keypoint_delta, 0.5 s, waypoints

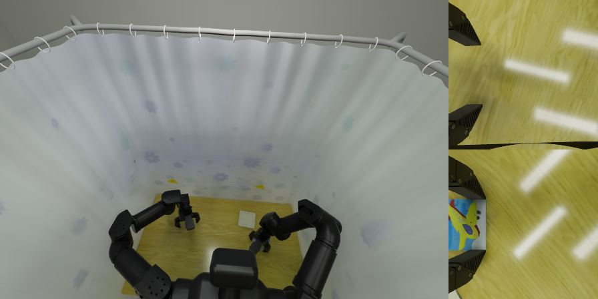R 247 1259 389, 0 100 0, -73 0 68, 86. L -196 1198 489, 0 100 0, -95 0 -30, 97. Camera 1257, 2 72 70, 100 -3 0

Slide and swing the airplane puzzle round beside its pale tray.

R537501526523499551480500449 L500500500504500501496500499
